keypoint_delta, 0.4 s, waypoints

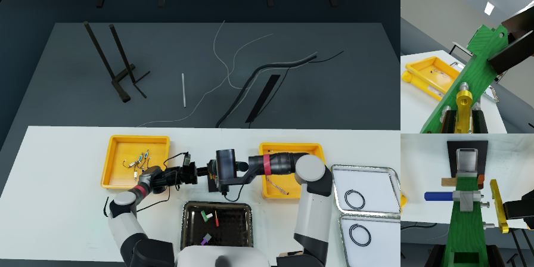R 72 1032 362, -2 94 35, -100 0 -7, 36. L 14 1095 361, 99 -11 13, 5 -56 -83, 11. Camera 1309, -2 89 45, 100 2 0

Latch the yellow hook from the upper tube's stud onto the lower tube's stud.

R501500500463500499535500504 L503503500499507509500494490
